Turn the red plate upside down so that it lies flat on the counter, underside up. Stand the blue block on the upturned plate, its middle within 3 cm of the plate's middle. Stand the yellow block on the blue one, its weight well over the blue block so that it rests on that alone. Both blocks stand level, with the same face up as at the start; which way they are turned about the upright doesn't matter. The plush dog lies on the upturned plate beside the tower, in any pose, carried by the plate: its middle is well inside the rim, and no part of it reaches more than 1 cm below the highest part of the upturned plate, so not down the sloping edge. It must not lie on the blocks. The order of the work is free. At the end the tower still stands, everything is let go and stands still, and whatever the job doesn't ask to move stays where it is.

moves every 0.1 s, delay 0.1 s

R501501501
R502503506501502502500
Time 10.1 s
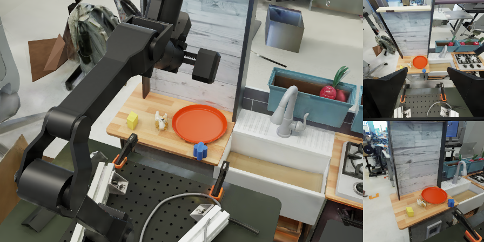C543 R498632428530563571592501460086

R503507512501504505500
R505511517502506508500
R507516522503508509500
R509520527504509511500
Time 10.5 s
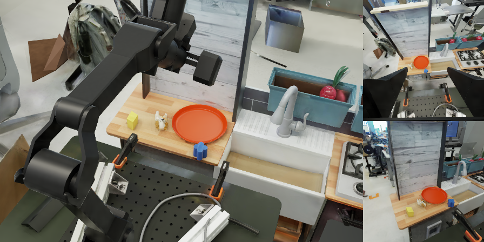C543 R500636433530564570589509454086

R509526530503511513500
R510529532504513514500
R509534535504514515500
R508539536505515517500
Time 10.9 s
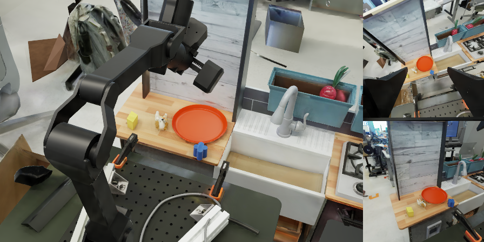C543 R503647445530567568577526442086

R507544536505516517500
R506548535505517517500
R504552532505517518500
R502555530505517518500
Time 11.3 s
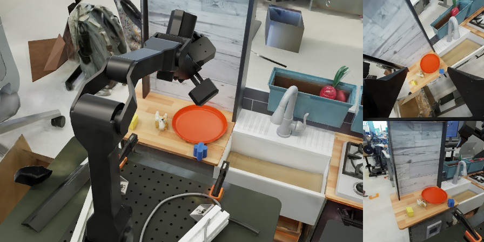C543 R506666459529570565554545428086

R500556527505518517500
R499558523505519517500
R497558520505518517500
R496558516505517516500
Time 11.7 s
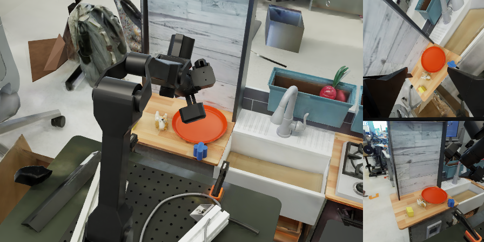C543 R505689469529573562522558422086

R495556512505517515500
R495554508504516513500
R494550505504515512500
R494546502504514511500
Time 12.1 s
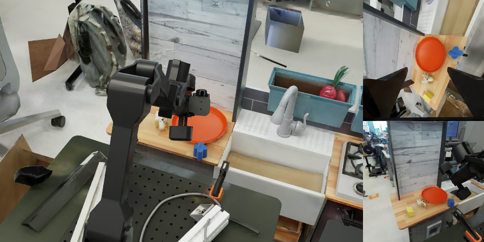C543 R503711473529575559491564424086

R495540500503512510500
R495534499502510509500
R495526499502508507500
R496518500502506505500
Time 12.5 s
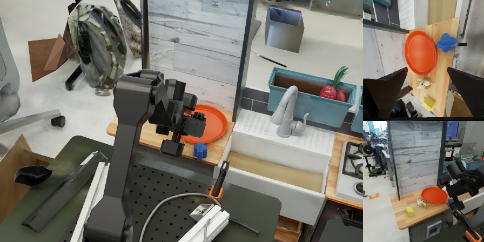C543 R501727472528577557471564429086

R498511499501504502500
R500504500
hold
hold
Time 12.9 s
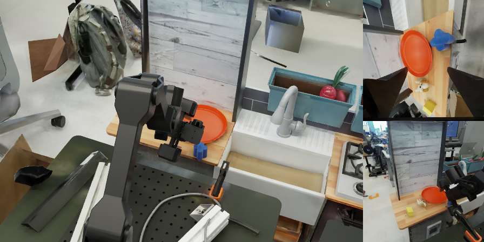C543 R501731472529577557466564431086

hold
hold
R501505502501500500460
R503510504501500500460
R502514503500500500460
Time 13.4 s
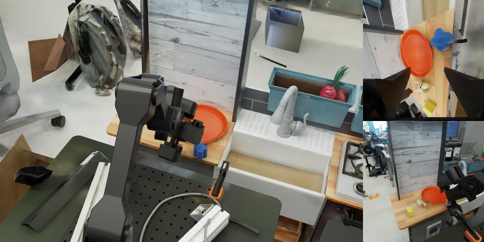C543 R501732473529577557466564431061

R502512503500500500464
R502511503500500500486
R502510502500500500495
R502509502500500501507
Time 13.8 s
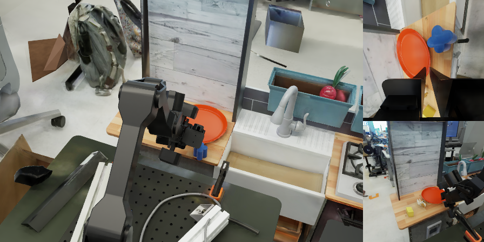C543 R502737474529577557466564431011

R501508502
R501508502
R501506502
R501505502
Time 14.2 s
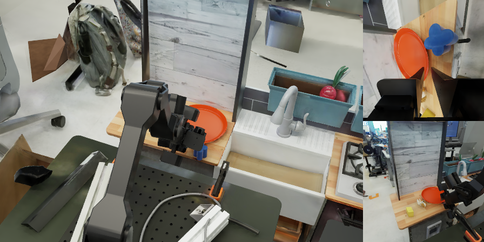C543 R502740474529577557465564432015

R502503503
R502504503
R502503504
R502503503
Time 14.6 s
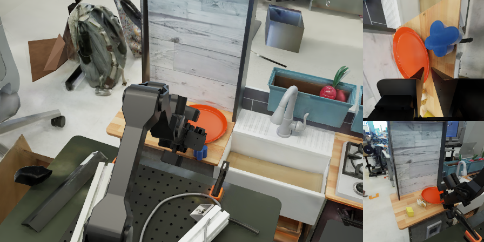C543 R503741476529577557465564432015

R502502503
R502502503
R502503503
R501503504
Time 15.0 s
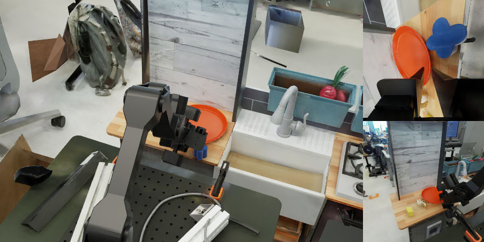C543 R504742477529577557465564432015

R501503503
R502503503
R502503503
R501502501
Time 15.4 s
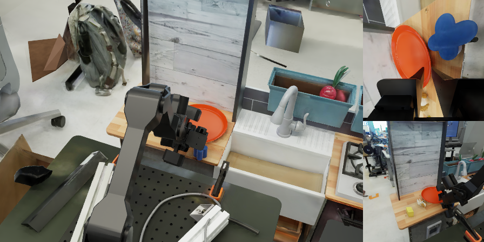C543 R504743479529577557465564432015

hold
hold
hold
hold
R499500500500500500486
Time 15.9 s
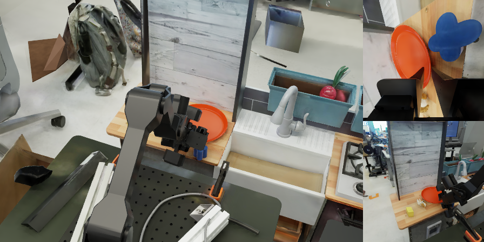C543 R504744479529577557465564432015

R500499500500500499486
R500501500
hold
hold
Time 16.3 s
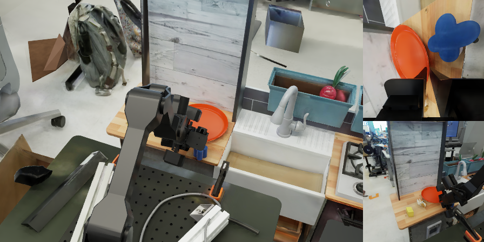C543 R504744479529577557465564432004

R500485500
R500470500501499499497
R501460500503494494497
R502457500505490489497
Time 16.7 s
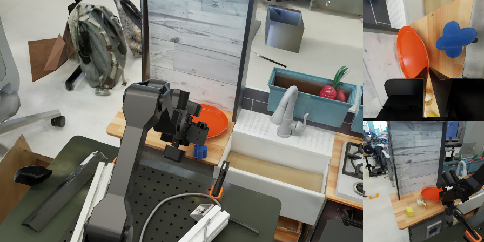C543 R504736479529576558467565432004

R502460499507488486497
R502463500508488486497
R501464500507489485497
R502464500507489485497
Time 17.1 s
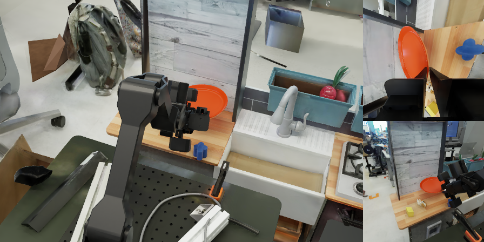C543 R505721479531564570491576435004

R502463500508489484497
R502463500508489484497
R502462500508490484497
R502462501508491484497
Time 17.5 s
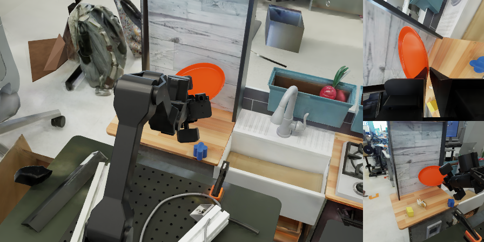C543 R506706479532549581517581444004

R501469500507492486497
R501473500506493488497
R500485500496489475497
R500495500488485459497
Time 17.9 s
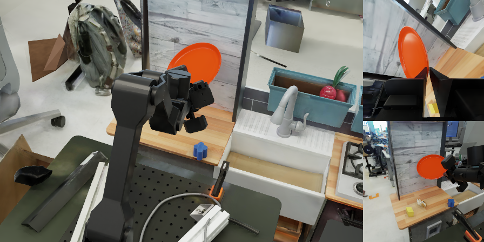C543 R507694480530536588540580454004

R499499500483483451497
R499500500483483452497
R500500500483483453497
R500500500483482452497
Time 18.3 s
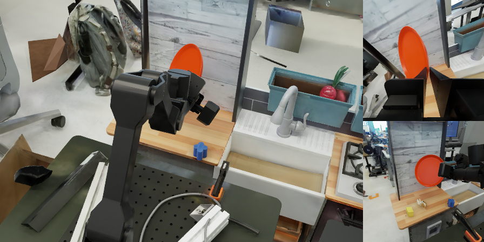C543 R507694480530535589587528459004

R500499500484483452497
R500500500484483451497
R500500500483483452497
R500500500483483452497
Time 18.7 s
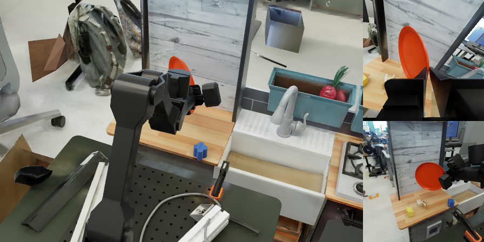C543 R507694479530535589590460486004

R499501500483483452497
R500499500484483452497
R500501500483482452497
R500501500483483452497
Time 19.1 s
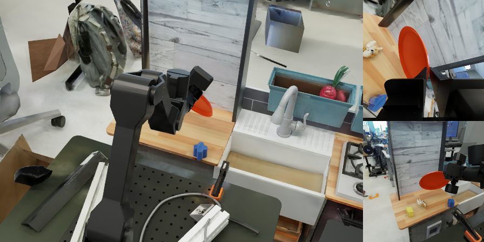C543 R508694479530535589546413519004

R500500500490490471497
R500500500496497490497
hold
hold
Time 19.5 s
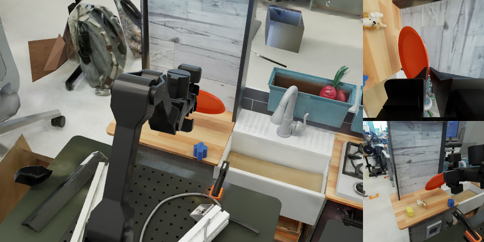C543 R508694479530536589512407534004

hold
hold
R501502505
R505509517
R511517531
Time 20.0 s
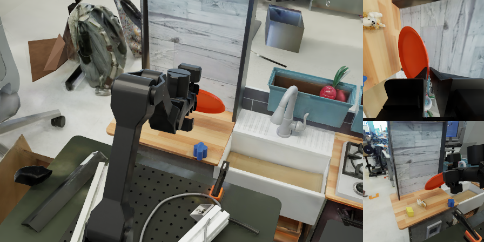C543 R508694481530535589512406533004

R514525538
R512527538
R510526531
R507519519500500500497
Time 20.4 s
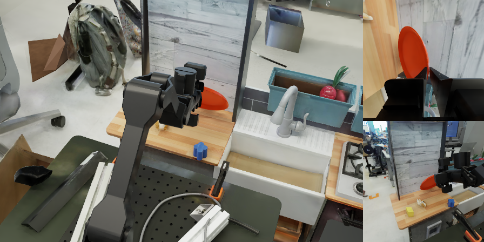C543 R513704495530536589512407534004

R504508508
R501504501
hold
hold
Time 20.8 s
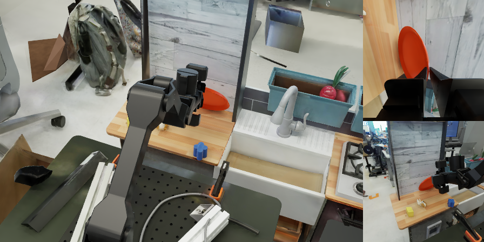C543 R514707499530535589512406533004

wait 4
R499500500500500500540
R500500500500500500540
R500501500500500500540
R500500500500500500523
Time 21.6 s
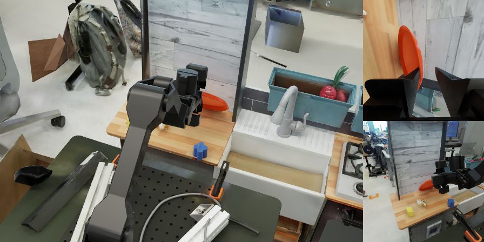C543 R514707498530535589512406533041

hold
hold
hold
hold
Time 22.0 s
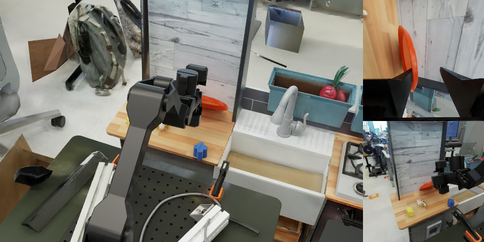C543 R514708498530536589511407534054

hold
R501504500498500501500
R501507499496500501500
R499509496495500502500
R498511492495500502500
R496511490495500502500
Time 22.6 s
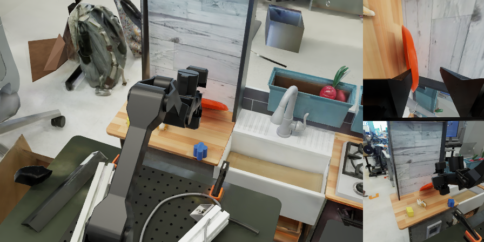C543 R513711497529541586513409539054

R496511490495500502500
R497507494497500501500
R498507495497500501500
R498510493496500501500
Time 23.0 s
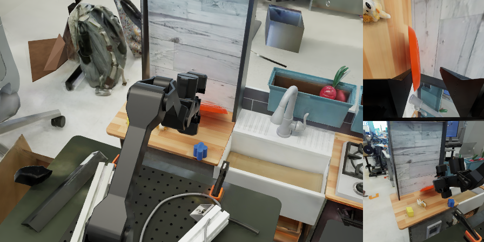C543 R512715494528546584515411544054

R498508494496500501500
R497508494496500501500
R498510493496500502500
R498509494497500502500
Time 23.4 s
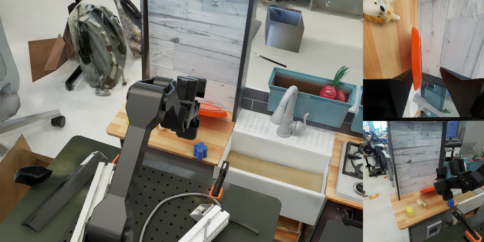C543 R511718491527552581516414549054

R498509495497500501500
R498511494496500501500
R498510494496500501500
R498510495496500502500
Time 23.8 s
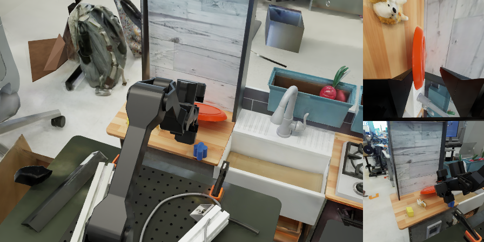C543 R511722488527556579518417553054

R498512494496500502500
R499509496497500501500
R498509496497500501500
R498511495496500501500
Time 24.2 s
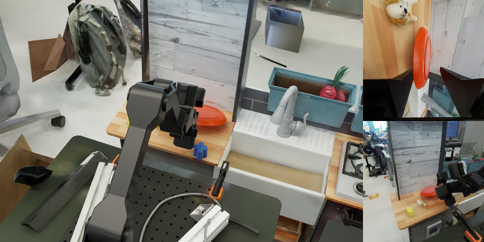C543 R510726486526560576519420557054

R499509496497500501500
R499510496496500501500
R498511497496499502500
R499508497497500501500
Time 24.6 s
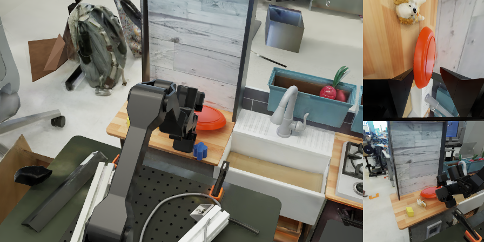C543 R509730484524564572521424561054

R499509497497500501500
R499511496495500502500
R499509497496500501500
R499509498497500501500
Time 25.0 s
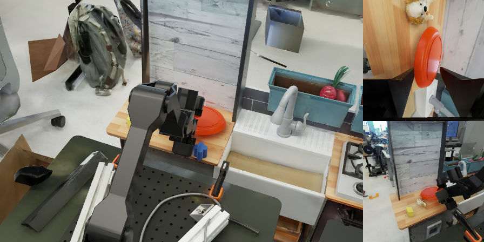C543 R509734483523569568522428566054

R499511498497500501500
R499509498497500501500
R499508498497500501500
R499509499496500501500
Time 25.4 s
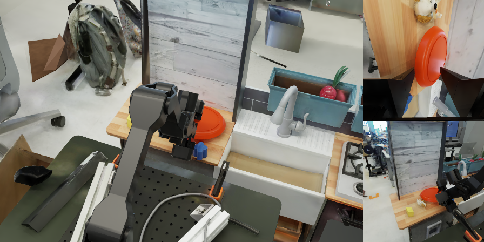C543 R508738481522572565523431569054

R499509498496500501500
R499504496
R498501494
R498500493
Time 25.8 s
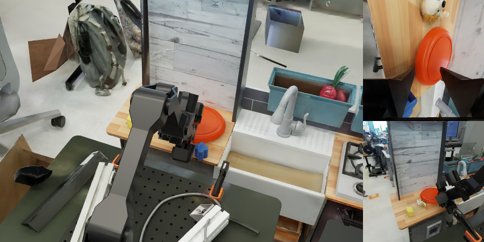C543 R508740480521575562524434571054

R498500494
R498500494
R498500495
R498500495
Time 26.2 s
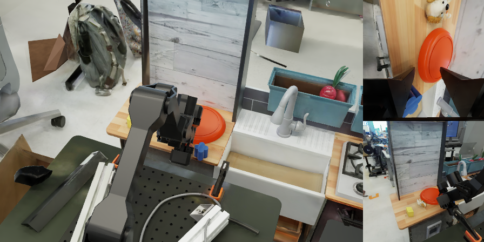C543 R507740477521575562524434571054

R499499496
R499498496
R499497497
R498498497
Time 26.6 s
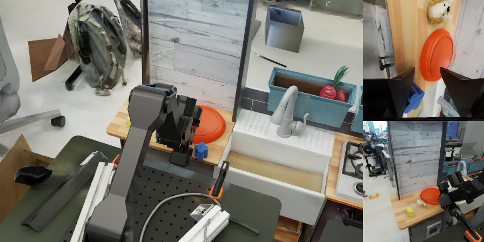C543 R506740476521575563524434571054

R499494496
R499488496
R499491498
R499497499
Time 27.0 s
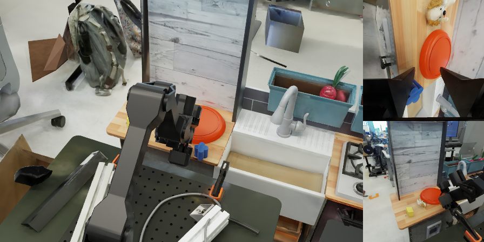C543 R506737474521575563524434571054

hold
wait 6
R500487500501501501506
R500475500501502502506
R499473500502506506500
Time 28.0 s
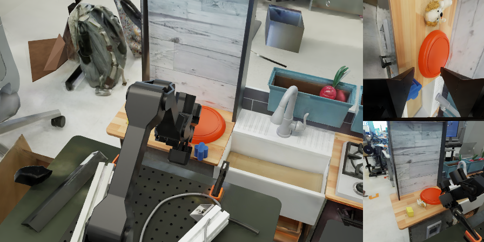C543 R506734474521575563524434571058

R500478500503511510500
R500483500504513512500
R500483500504513512500
R500487499503511510500
